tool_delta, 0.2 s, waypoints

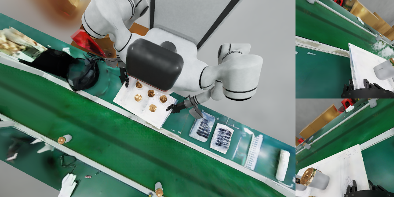R -172 813 187, 1 64 -77, -73 53 44, 33. L 156 815 -6, -70 64 -33, -71 -53 46, 33. Camera 896, 0 99 10, 100 0 0

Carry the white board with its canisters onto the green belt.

R500499500500500500488 L500501500500500501488
